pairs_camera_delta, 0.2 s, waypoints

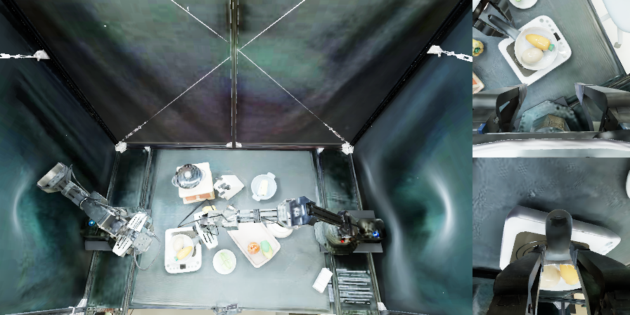R -159 346 1145, -30 56 77, 44 80 -41, 26. L -331 311 988, 32 56 76, -47 79 -39, 63. Camera 1249, 0 -44 -90

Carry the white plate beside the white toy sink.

R: position x=-1 y=-2 z=-2 rotation rx=+0.0 ry=-0.1 rz=+0.0 grip=+30 | L: position x=+0 y=+0 z=+0
